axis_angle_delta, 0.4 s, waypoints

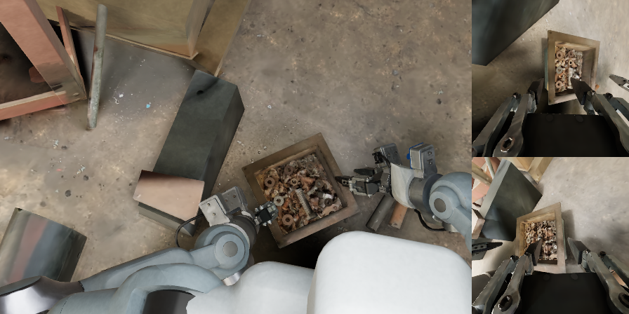R 363 -37 142, 20 60 -78, 52 -73 -43, 55. L 251 131 148, 43 -20 -88, 53 -73 42, 54. Camera -2 139 1686, 23 4 -97, 19 -98 0

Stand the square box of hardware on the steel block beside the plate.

right position: 1.0 3.0 -6.5; rotation: -0.98 -0.19 0.10 0.5; gripper: 5.4
left position: 2.5 -0.7 -6.9; rotation: 0.12 -0.97 -0.21 0.2; gripper: 5.3
